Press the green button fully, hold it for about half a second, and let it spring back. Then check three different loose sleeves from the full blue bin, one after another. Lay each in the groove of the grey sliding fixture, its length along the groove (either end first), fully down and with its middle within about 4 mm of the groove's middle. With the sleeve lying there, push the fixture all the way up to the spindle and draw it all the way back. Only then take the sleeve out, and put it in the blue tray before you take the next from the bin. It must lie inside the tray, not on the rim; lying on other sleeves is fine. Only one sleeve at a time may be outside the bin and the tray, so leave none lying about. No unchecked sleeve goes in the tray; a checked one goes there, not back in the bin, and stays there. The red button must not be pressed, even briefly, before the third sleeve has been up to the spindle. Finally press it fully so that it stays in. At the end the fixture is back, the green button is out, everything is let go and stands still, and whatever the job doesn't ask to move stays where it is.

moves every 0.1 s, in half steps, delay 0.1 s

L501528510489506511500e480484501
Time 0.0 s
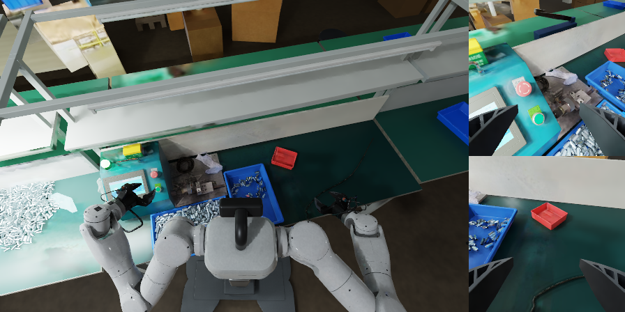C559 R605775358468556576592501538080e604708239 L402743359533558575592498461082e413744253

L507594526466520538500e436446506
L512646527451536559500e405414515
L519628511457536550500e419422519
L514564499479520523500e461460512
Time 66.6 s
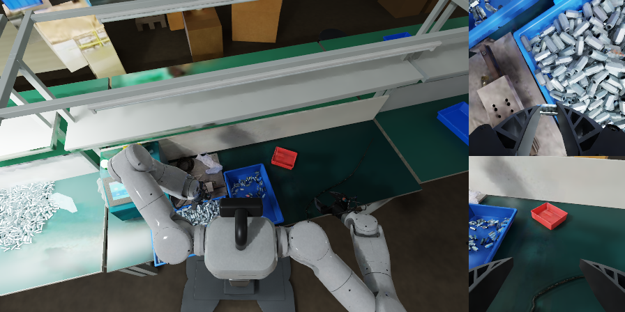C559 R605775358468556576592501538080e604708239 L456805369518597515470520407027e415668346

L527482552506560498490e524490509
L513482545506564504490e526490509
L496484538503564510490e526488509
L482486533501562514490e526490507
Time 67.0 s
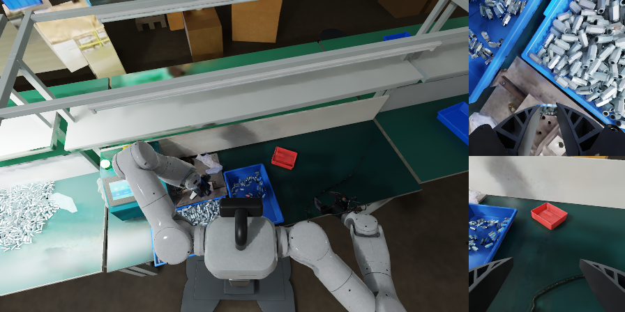C559 R605775358468556576592501538080e604708239 L459802377522597507431521430027e420666347

L468486534501560520490e524490507
L460486532501554524490e522492505
L458484534501546522490e518492505
L460484532501536520490e514494503
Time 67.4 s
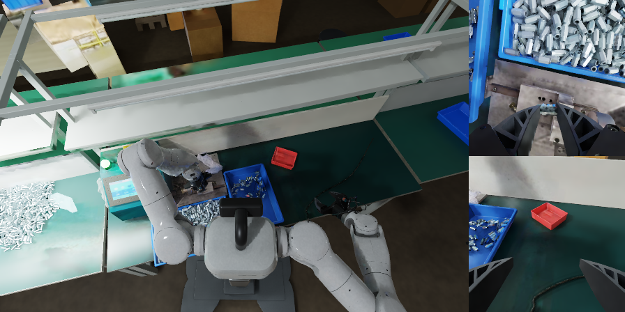C559 R605775358468556576592501538080e604708239 L451800382508600500408507463027e424664349

L466486528501526516490e512496503
L483490517501516510490e508496502
L493496510502506504490e504498500
L502498504
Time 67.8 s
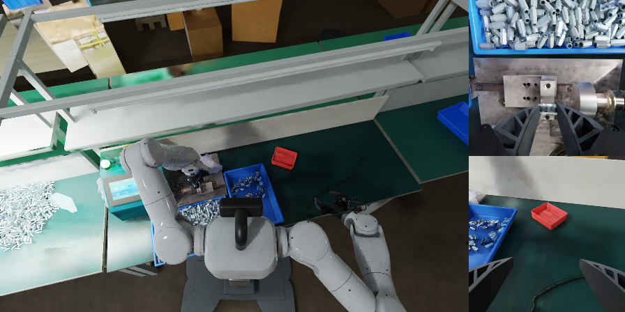C559 R605775358468556576592501538080e604708239 L446798385500600500403500474027e426664349

L502500504
L502500504
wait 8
L502512498
L502524498
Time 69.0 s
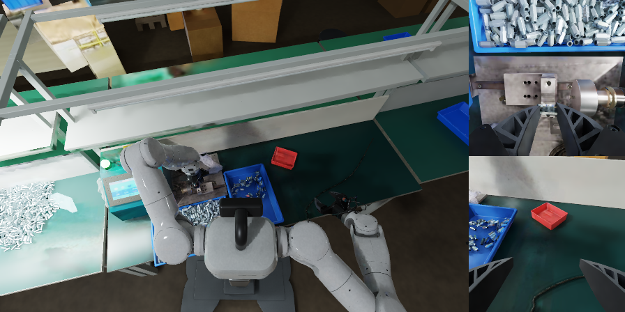C559 R605775358468556576592501538080e604708239 L447798386500600500403500475027e426664350

L500530498
L500526498
L500520498
L500516500
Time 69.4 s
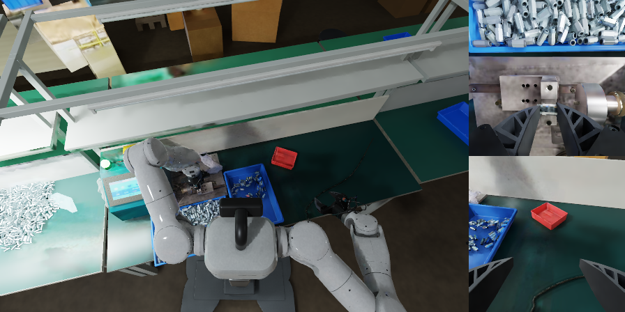C559 R605775358468556576592501538080e604708239 L447803386500600500403500475027e426667352

L500514500
L500512500
L500508500500500500514
L498504500500500500510
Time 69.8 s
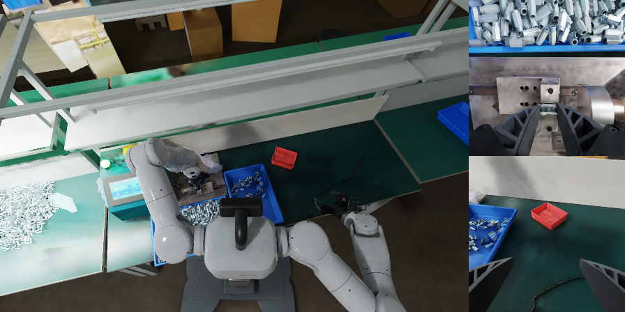C559 R605775358468556576592501538080e604708239 L447805386500600500403500475027e427669352

L500490500500500500508
L500478500
L498480502500500500474
L498488502500500500474
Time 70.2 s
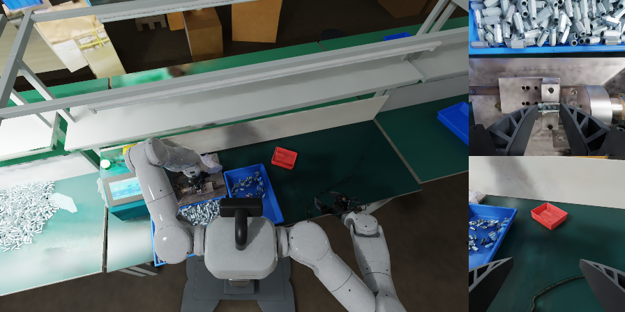C559 R605775358468556576592501538080e604708239 L447803386500600500403500475026e427668352

L496496500500498500484
hold
L496504500
L496506500
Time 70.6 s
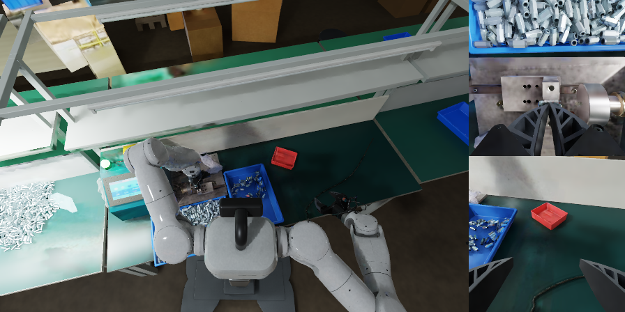C559 R605775358468556576592501538080e604708239 L447803386501600500403501475010e426667352

L498508498
L498508498
L498508500
L498508500
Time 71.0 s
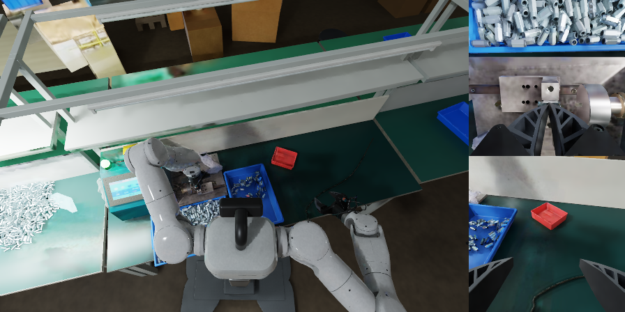C559 R605775358468556576592501538080e604708239 L447803386500600500403500475010e426668352

L498510500
L498510498
L498510498
L498510498
L498500498
L498490498
L498492498500454502540
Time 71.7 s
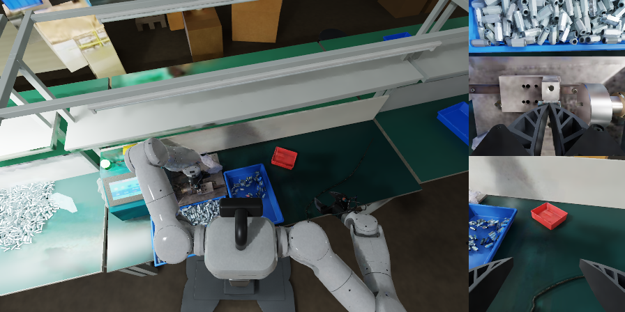C559 R605775358468556576592501538080e604708239 L447803386500600500403500475010e426668352

L496494500500410502540
L500498498500396500540
L500500496500394498532
L502502492498394498520
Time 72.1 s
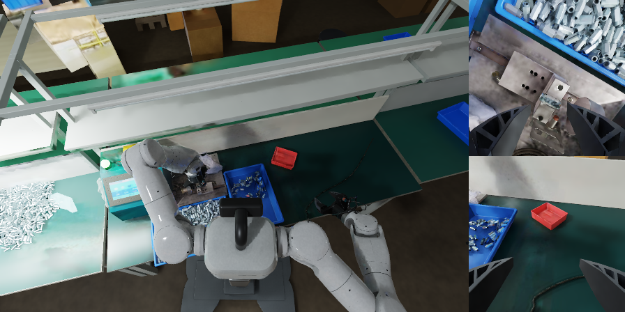C559 R605775358468556576592501538080e604708239 L447802387499600501444501417064e422669350

L502502492498394498508
L502502494498396498500
L502502496498396498500
L502502496500438498500
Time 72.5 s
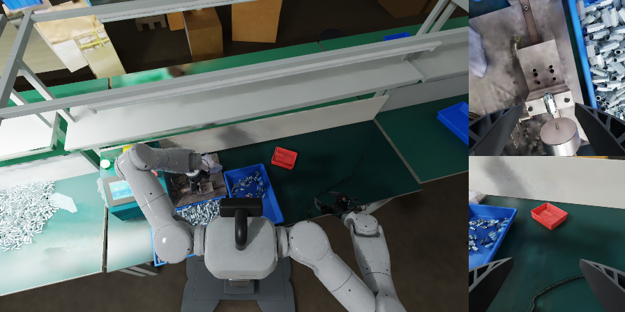C559 R605775358468556576592501538080e604708239 L446802386499600500518501402071e415673349

L504502494500484496500
L502502494
hold
hold
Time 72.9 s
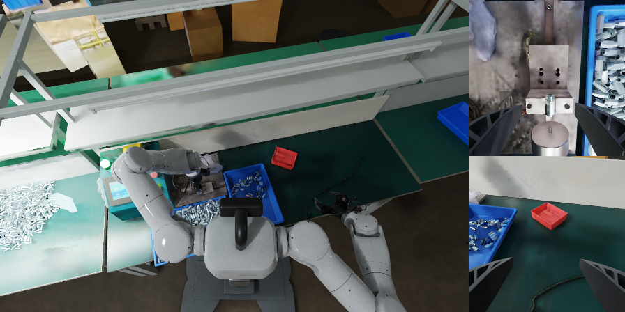C559 R605775358468556576592501538080e604708239 L447802386500600501525501403071e412676348

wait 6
L498512500
L498524500
L498530500
L500518500500500502480
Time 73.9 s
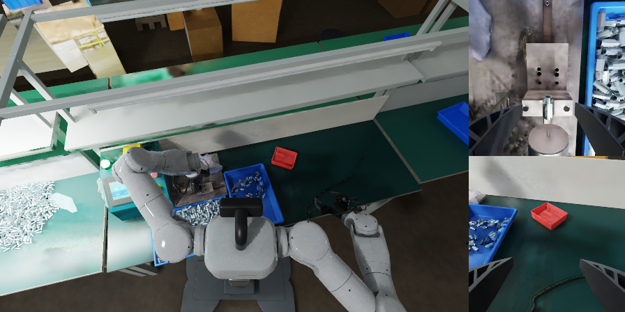C559 R605775358468556576592501538080e604708239 L447806385500600500525500403071e413677348

L500508502500500502480
L502500504500500500487
L502500500500500500492
L490500497500500500492
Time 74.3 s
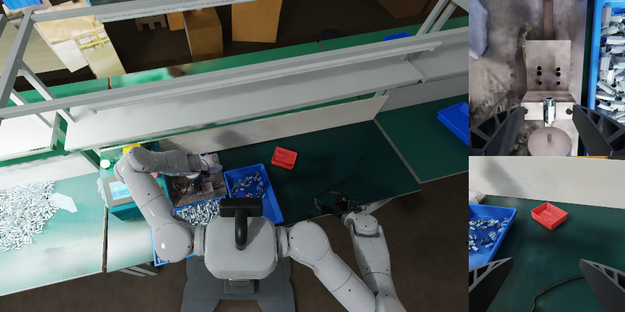C559 R605775358468556576592501538080e604708239 L446807386500600500525500403059e413679349

L478500495500500500492
L468500492
L466500492
L474500495
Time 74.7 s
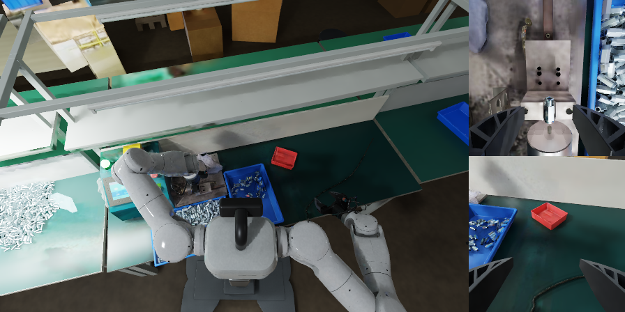C559 R605775358468556576592501538080e604708239 L442807385500600500525500403059e411678347

L482500495
L488500497
L488500497
L488500497
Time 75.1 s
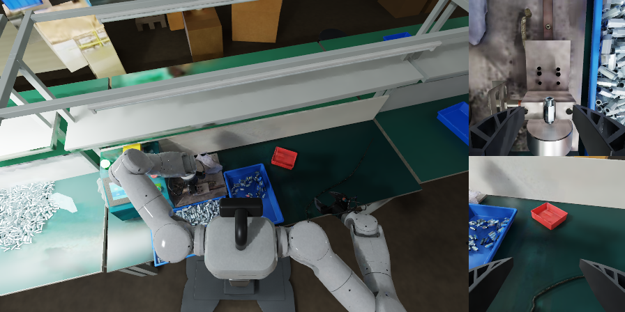C559 R605775358468556576592501538080e604708239 L440807384500600501525500403059e410678346

L490500497
L492500498
L492500498
L504500500
L516500503
L526500507
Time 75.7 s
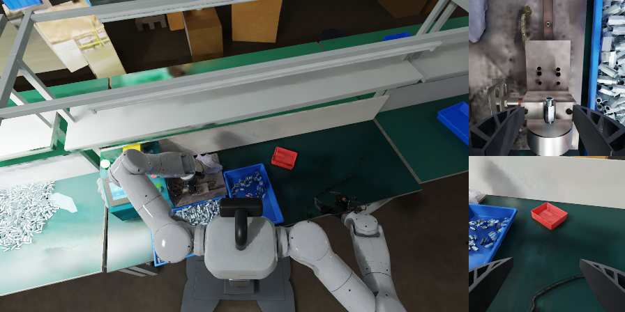C559 R605775358468556576592501538080e604708239 L440807384499600500525501403059e410678347

L532500508
L532500508
L522500505
L516500503
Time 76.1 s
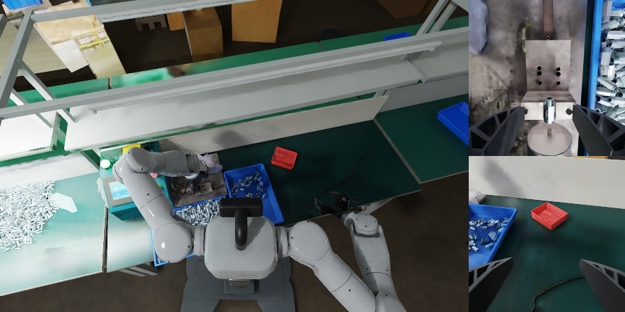C559 R605775358468556576592501538080e604708239 L445807385499600500525501403059e413678349

L512500503
L512500503
L510500503
L510500503
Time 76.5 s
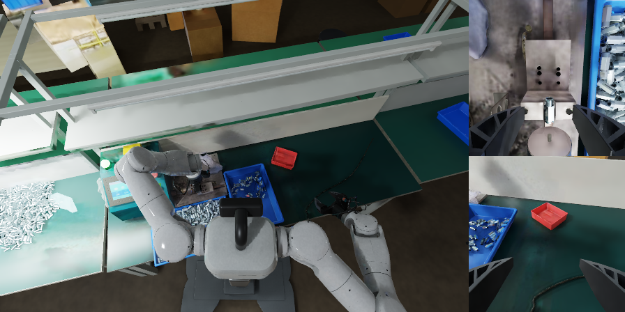C559 R605775358468556576592501538080e604708239 L446807386499600500525501403059e414679349

L512500503
L514500503e512494507
L514500503e514494507
L508500502500500496514
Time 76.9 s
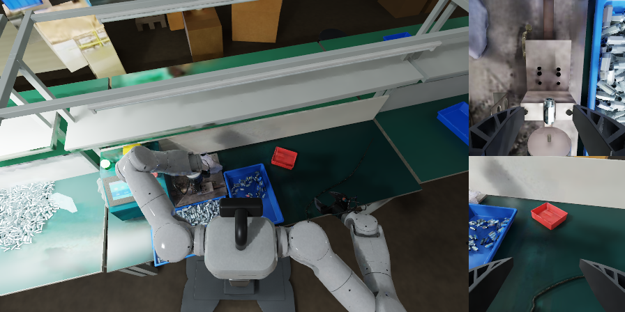C559 R605775358468556576592501538080e604708239 L446807386498600500525500403059e414678350

L504500500500500496511
L496486498500500500508
L496474498
L498468504
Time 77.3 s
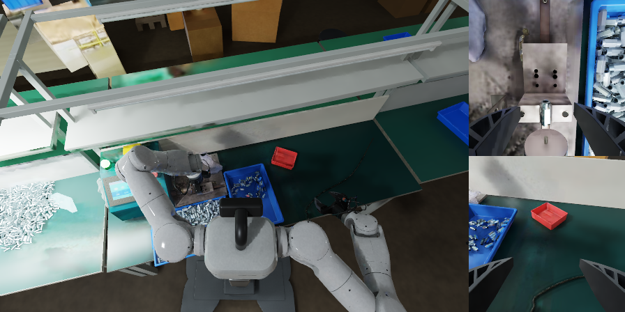C559 R605775358468556576592501538080e604708239 L447805385500600499525499403068e415676350

L498480506502544500471
L496492506502590500471
L494496502500606502481
L494496502502604504500
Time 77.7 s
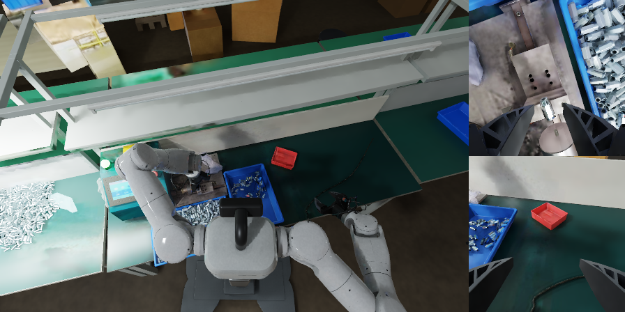C559 R605775358468556576592501538080e604708239 L448804385502600499473500404041e419672350

L494496506502604504500
L496496504502604502500
L496496508502604502500
L496496506502604502500
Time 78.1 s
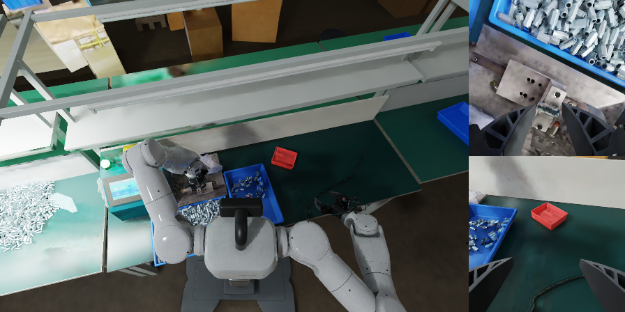C559 R605775358468556576592501538080e604708239 L447804385500600499413500451041e425669352

L498504506502560500500
L498510506500514500500
L498514504
L500514502
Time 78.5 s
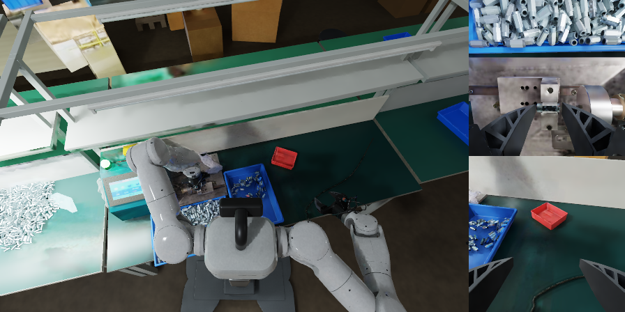C559 R605775358468556576592501538080e604708239 L447805385500600500403500475041e428668353

L502508502502500500460
L502502504502500500460
L502500502500500500474
L502498502500500500475
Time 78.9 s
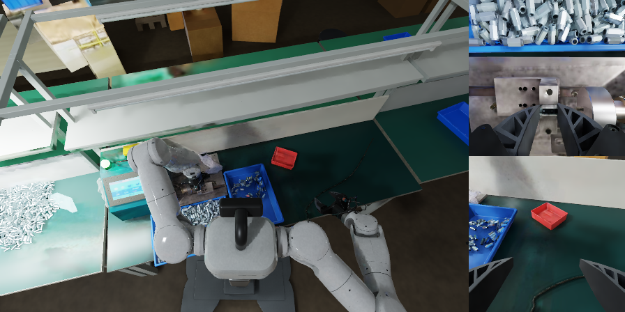C559 R605775358468556576592501538080e604708239 L447806386500600500403500475027e428669353

L502500502500500500475
L502500502500500500475
L502488502
L502474502
L502478502
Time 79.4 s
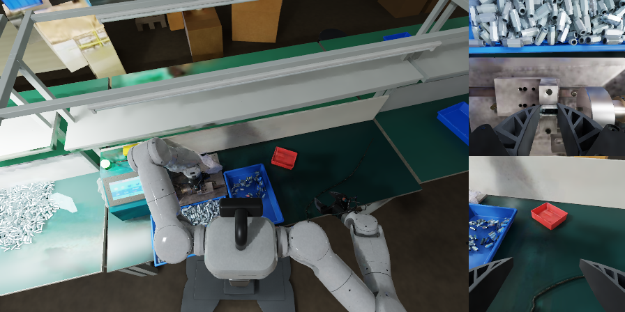C559 R605775358468556576592501538080e604708239 L447804385500600499403499475027e428668353

L504476506
L504472504
L506466506
L506470506
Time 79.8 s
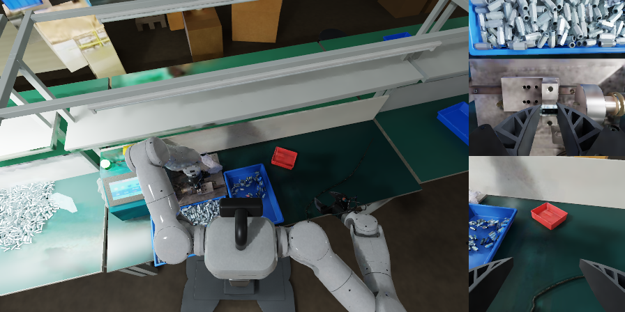C559 R605775358468556576592501538080e604708239 L447800385499600499403499475027e428665351

L504482506
L502492504
L502496502
L502496504
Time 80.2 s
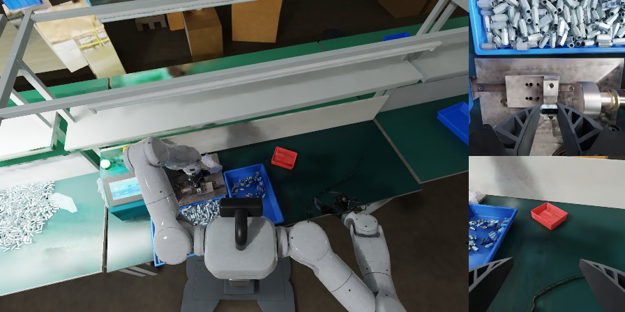C559 R605775358468556576592501538080e604708239 L448798385500600499403499475027e428663350

L502496504
L502496504
L502496504
L502496504
L502496504
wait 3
L518504503502504500490e510502507
L566514506504512504490e541512522
L633532492506522506490e584526541
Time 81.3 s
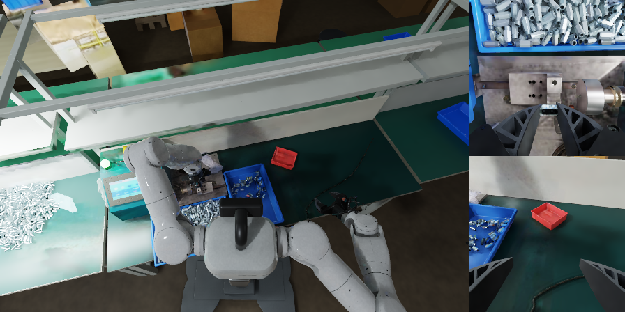C559 R605775358468556576592501538080e604708239 L452798387498600502403498477027e434665352

L697550459504532504490e619544549
L732560409500536502490e640558544
L740560357494536498490e645570530
L718550324488532495490e633570514
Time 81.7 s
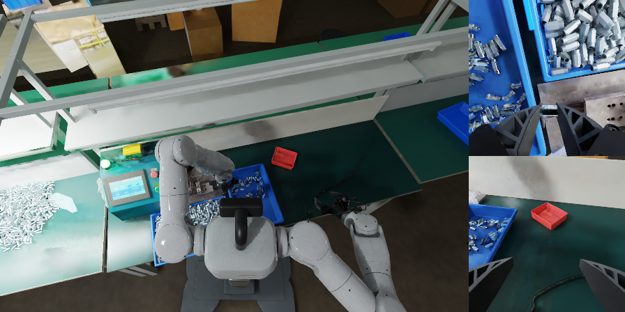C559 R605775358468556576592501538080e604708239 L495807374497600506400497497027e455673358

L670534327486526495490e608560502
L603518378490516495490e568540496
L541508444496506498490e528518498
L507504484
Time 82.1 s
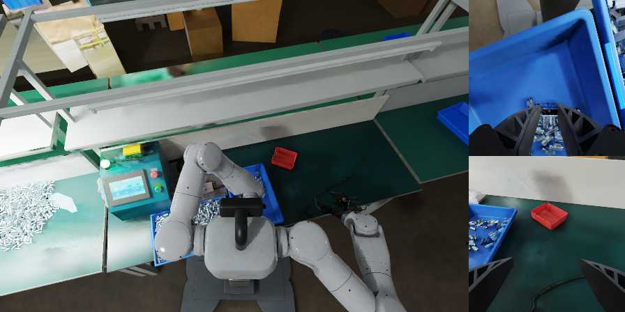C559 R605775358468556576592501538080e604708239 L518811350500600501400500509027e471681359

L500502496
L500502496
L500502496
L500502496
L500502496
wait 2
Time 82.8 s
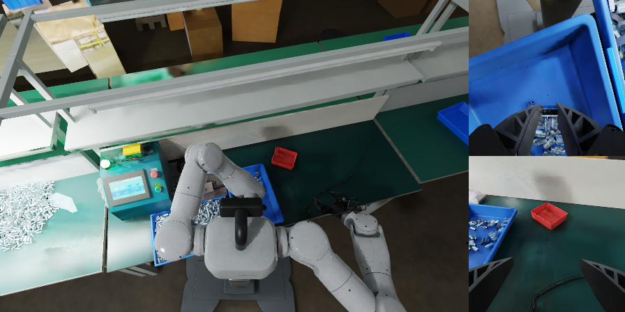C559 R605775358468556576592501538080e604708239 L518811350500600500400500509027e472682359

L502512500
L502524500
L500532502
L498534502
